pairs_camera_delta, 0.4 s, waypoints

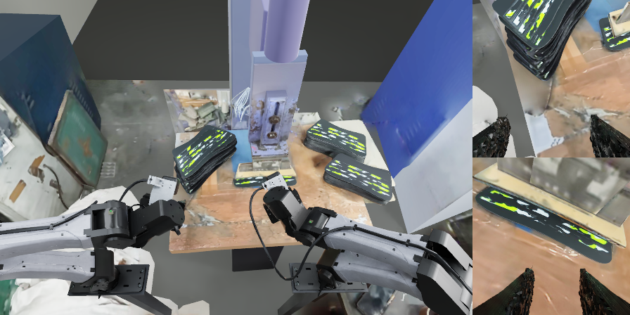R 123 113 865, -12 -29 95, 89 -45 -2, 37. L -174 121 772, 19 -22 96, 97 22 -14, 62. Camera 853, 0 -57 -82

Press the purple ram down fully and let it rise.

R: position x=-3 y=-15 z=-47 rotation rx=+1.6 ry=-0.1 rz=-28.2 grip=-10 | L: position x=+0 y=+0 z=+0 grip=-1
